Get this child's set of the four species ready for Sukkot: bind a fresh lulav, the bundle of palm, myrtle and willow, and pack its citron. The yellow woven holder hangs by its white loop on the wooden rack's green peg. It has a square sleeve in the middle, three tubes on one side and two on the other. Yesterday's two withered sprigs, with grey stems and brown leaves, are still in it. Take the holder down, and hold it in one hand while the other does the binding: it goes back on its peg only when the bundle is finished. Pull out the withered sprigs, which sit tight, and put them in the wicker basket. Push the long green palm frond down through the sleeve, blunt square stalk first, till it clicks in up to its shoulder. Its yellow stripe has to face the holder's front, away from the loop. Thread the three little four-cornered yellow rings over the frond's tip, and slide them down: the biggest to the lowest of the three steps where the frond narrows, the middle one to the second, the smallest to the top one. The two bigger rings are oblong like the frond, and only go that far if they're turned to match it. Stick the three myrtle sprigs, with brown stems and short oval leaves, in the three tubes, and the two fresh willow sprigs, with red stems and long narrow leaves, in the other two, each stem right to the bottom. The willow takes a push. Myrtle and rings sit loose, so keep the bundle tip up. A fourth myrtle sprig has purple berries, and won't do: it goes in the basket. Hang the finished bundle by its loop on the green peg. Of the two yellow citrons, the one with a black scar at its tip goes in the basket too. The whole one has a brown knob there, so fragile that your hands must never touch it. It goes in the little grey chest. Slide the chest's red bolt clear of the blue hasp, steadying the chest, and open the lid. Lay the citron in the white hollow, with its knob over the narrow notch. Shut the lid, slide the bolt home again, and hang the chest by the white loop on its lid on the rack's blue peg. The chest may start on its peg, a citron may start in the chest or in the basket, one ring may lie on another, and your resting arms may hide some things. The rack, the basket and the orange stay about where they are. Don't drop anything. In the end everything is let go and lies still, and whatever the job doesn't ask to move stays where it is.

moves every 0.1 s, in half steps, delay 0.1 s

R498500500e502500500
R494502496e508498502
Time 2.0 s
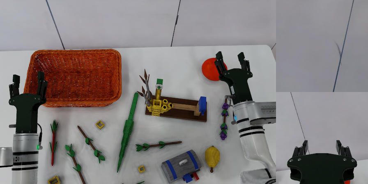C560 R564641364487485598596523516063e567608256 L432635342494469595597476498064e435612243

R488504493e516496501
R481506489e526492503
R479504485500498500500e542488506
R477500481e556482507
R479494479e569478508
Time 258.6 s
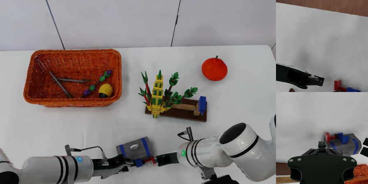C560 R518678301469593521409477467000e573556287 L496672295565572523433569473025e402595244

L512464531490504539500
L512468531490504537500
L512470531488504537500
L510474530486502535500
L511478525488502531500
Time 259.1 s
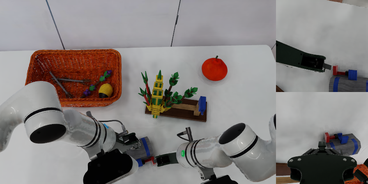C560 R517678301469593521409476467000e572556287 L497664303537592514413539469032e418585270

L509486516493502520500
L508500506496502508500
L502514500
L500516500
L502516502500500502500
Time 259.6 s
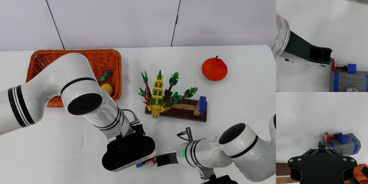C560 R517678301469593521409476467000e572556287 L498663307522597508408524468032e432579279

L500516502500498504500
L502514502
L500512502498500502500
L500506502
hold
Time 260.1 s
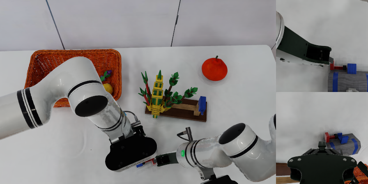C560 R517678301469593521409476467000e573557287 L498666308520598507408522467032e434580278

hold
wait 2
R500514500 L500516500
R500530500502502500500 L498532500
R496532498 L500532498
R494526496 L504524500
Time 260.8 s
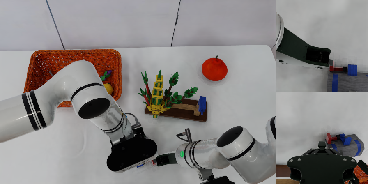C560 R517682302469592522408477468000e573560287 L498670307520598507408521467032e435581278

R494520500 L506520502
R494520500 L504520502
R498514498 L502514500500500500467
R500506496 L500506500500500500467
L500502502500500500478
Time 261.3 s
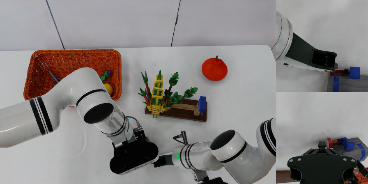C560 R516686302469592522408477468000e571564287 L499674308520598507408521467023e437583277

L500502502500500500478
L498502500500500500478
R492500496 L498502500
R484500493 L500502500
R480500493 L500502502
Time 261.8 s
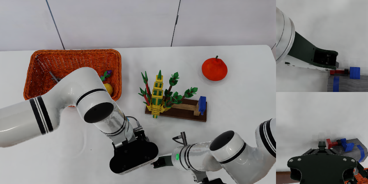C560 R515686302469592522408477468000e570564287 L499674308520598507408521467023e437583277

R482498493 L498502502
R482498493 L498502500
R480498493 L500502500
R480498493 L500502502
R480498493 L498502502
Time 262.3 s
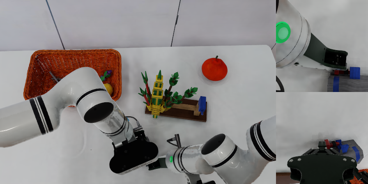C560 R512686300469593522408477468000e567565287 L499674308520598506408521467023e437583277

R486498495 L498500500
R492498496 L500502500
R496498498 L500502500
R496498498
R496498498
R496498498
R496498498
R496498498
R496498500
R496498500
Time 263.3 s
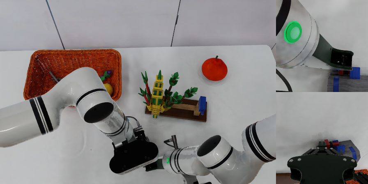C560 R511686300469593522408477468000e566565287 L499674308520598506408521467023e437583277

R496500498
R514494503 L498502502500500500514
R533490510 L498500502500500500511
R547466511 L500480500500500500509
R557448515504502496500 L502458498
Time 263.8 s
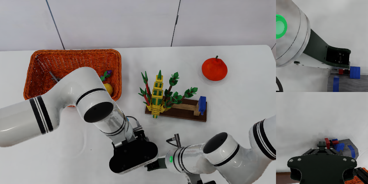C560 R513684300467592521409475467000e569562287 L499674307520598506408521467032e436583277

R531434510506502498533 L494438506502500498500
R511432509506504498533 L483430513504498496500
R484436509506502500526 L453432527507494488500
R475440511508502498508 L430438538511490481500
R467458518510502497500 L418454542509488481500
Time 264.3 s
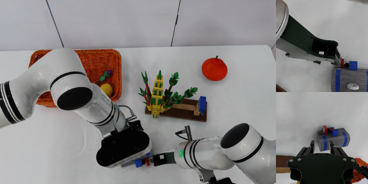C560 R515670299467592523409476468033e572550288 L498660308526596508409527468032e429577278

R463472522510502497500e468488504 L430460536509490483500
R469484522508502498500 L441468529507490486500
R471492520506502498500 L445470527507492488500
R475498521506502498500 L451474525505492488500
R477500519506502498500 L457476520505494490500
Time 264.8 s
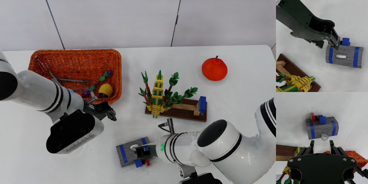C560 R504662303468590529408478467033e564546289 L481649317539590518418543464032e408575269

R483502517 L465482516504494492500
R489500515 L477486511504496494500
R497508510 L480488509502498494500
R502516508 L482490507502498496500
R504520506504502498500 L482492509502496496500
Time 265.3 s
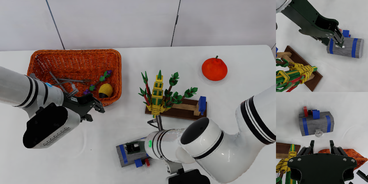C560 R499662305468590531408478467033e558546289 L474645320545587522422550463032e401574263

R504518508 L486492507
R504516506 L486490509502498496500
R504516508 L486490509
R506516508 L484492507502496498500
R508510506 L490496505
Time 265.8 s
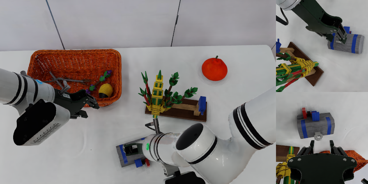C560 R498666306468589532408479468033e558550289 L472644322547585524424552462032e399574261

R508506506 L496498502
R508504506
R510504505
R510504505
R510504505
R506502506
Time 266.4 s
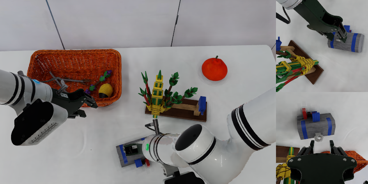C560 R498667306469589532408479468033e557551289 L471643322547585524424553461032e398574260

R504502504
hold
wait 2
R502512500
R500524500
R500526500
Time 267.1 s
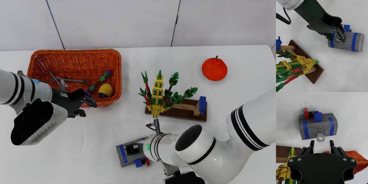C560 R499668307469589532407480468033e558552289 L471643322547585525424553462032e398574260

R498520500
R496516500
R494514500500502500500
R494514502
R494514504
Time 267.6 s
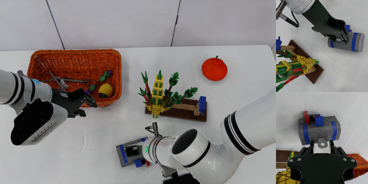C560 R498673307470589533407480469033e557557289 L471643322547585525424553462032e398574260

R496512502
R498506498498500500467
R498502498500498500467
R498500502500500500478
R500500500500500500478
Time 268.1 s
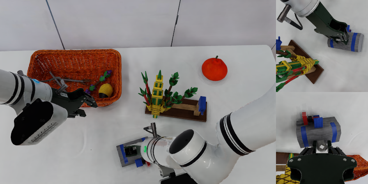C560 R498675308470590533407480469023e556558289 L471643322547585525424553462032e398574260

R500500500500500500478
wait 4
R512482499498502500490
R522466497498506500490
R544462498498514500490
R560468497496518500490
R560476497494516500490
R562476499494518500490
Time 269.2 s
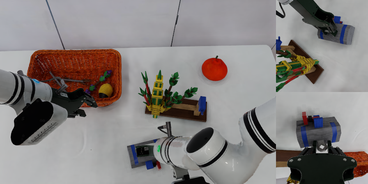C560 R507669305473591532405479477023e563552289 L471643322547585525424553462032e398574260

R568476496494520500490
R576478496494522498490
R550486501498516500490
R547486511500514500490
R557484517500518500490
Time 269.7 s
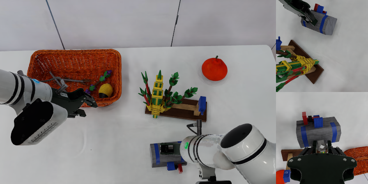C560 R522664304478592532403479492023e574547287 L471643322547585525424553462032e398574260

R573480522500522500490
R547488513500514500490
R540492528504512500490
R542494542508514500490
R553494555510518499490
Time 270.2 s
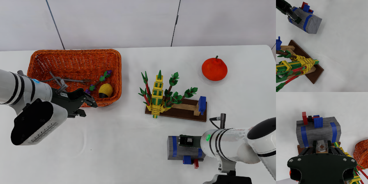C560 R534662309482592535402480504023e582543284 L471643322547585525424553462032e398574260

R534496536506512500490
R524498533504508500490
R520500533504506500490
R524500535506508500490
R517500527504506500490
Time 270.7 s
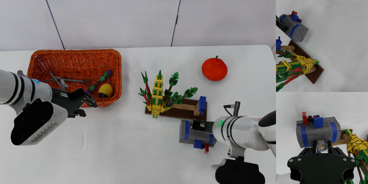C560 R542661318486590541403480512023e585543282 L471643322547585525424553462032e398574260

R509502524
R505504522
R501504516
R499504514
R499504514
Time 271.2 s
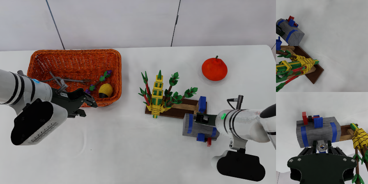C560 R545663324488590543403480514023e586544282 L471643322547585525424553462032e398574260

R499504516
R499502512
R498500506
hold
hold
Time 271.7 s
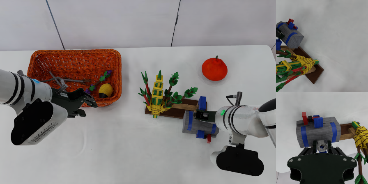C560 R545663326488589543403480514023e584545283 L471643322547585525424553462032e398574260

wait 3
R496502508
R495506516
R497504512
R499506510
R501506512
R501506512
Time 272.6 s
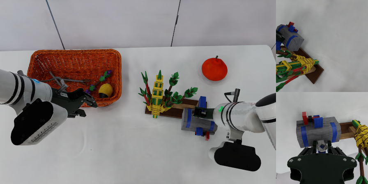C560 R545665329488589543403480514023e583545284 L471643322547585525424553462032e398574260

R499506512
R501508512
R501508510
R500504504
hold
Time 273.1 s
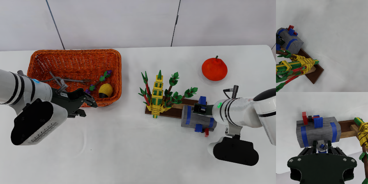C560 R545666332488589543403480514023e581546284 L471643322547585525424553462032e398574260

hold
hold
hold
R500500500498502500514 L500500500500500500530
R500500500500502500511 L500500500500500500530
R498500502500500500509 L500500500500500500520
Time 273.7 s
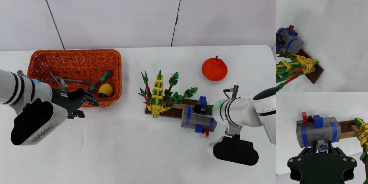C560 R545666332488590542403480514024e581546284 L471643322547585525424553462042e398574260

L500500500500500500505
hold
hold
hold
R501484484
R502468468
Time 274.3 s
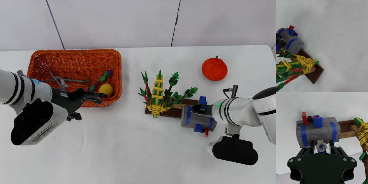C560 R545666331488590542403480514033e581545284 L471643322547585525424553462062e398574260

R506454460
R512446457
R509464475
R525468483504500500530
R543462478502500500530
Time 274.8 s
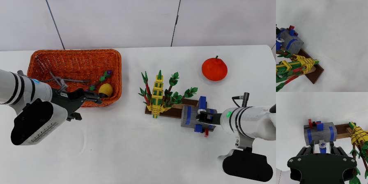C560 R547657321488590542403480514038e587538280 L471643322547585525424553462062e398574260

R553460471500502500521
R553460479502502500505
R549468479
R545474486
R535478488
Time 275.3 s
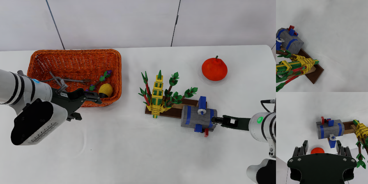C560 R557649315487590543403480514063e596530271 L471643322547585525424553462062e398574260

R524484491
R520488493
R518490493
R518490493
R514492493
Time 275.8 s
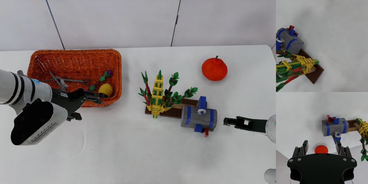C560 R563645313488589543403480514063e599525266 L471643322547585525424553462062e398574260

R514492495
R514494495
R514492495
R508496496
R504498498
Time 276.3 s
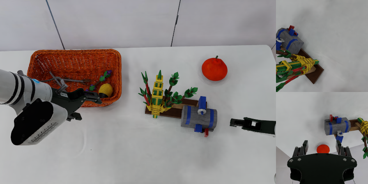C560 R566644312488589543403480514063e600523263 L471643322547585525424553462062e398574260

hold
hold
hold
hold
hold
